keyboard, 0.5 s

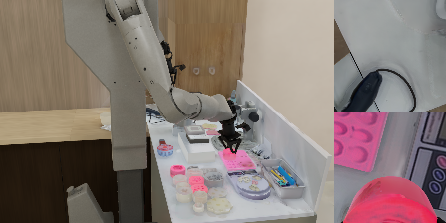R 294 796 1662, 16 98 7, 40 0 -92, 51. L 26 662 2293, 23 97 -6, -27 1 -96, 88. Base. Camera 918, 0 34 94, 100 0 0

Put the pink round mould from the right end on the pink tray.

R> d44 f3 w46 q2 l1 x6 L> a1 f2 s2
